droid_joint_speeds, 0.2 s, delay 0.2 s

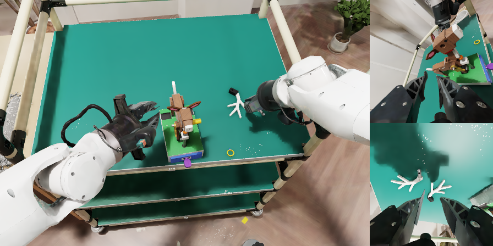R joints 2 -59 -40 -53 -77 -27 -14, 641 -234 59, 47 22 -85, -46 89 -2, 42. L joints 30 -39 -10 -103 -12 19 -5, 553 44 179, 72 -55 -42, -60 -18 -78, 22. Camera 179 6 746, 51 -5 -86, -9 -100 1

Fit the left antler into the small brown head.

[-0.21, -0.16, 0.00, 0.29, -0.01, 0.06, -0.11, 0.69, 0.00, 0.00, 0.00, 0.00, 0.00, 0.00, 0.00, 0.74]
